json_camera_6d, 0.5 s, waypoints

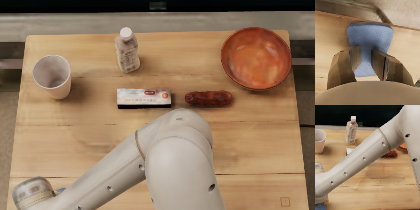R -260 277 1301, -5 23 97, -98 17 -9, 62. Camera 1326, 0 -39 -92
{"arm": {"position": [-0.260, 0.277, 1.301], "rotation": [0.182, 0.959, -0.220, -0.982, 0.166, -0.090], "gripper": 0.062}}

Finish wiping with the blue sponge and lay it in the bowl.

{"arm": {"position": [-0.051, 0.273, 1.305], "rotation": [0.036, 0.971, -0.235, -0.999, 0.033, -0.013], "gripper": 0.056}}
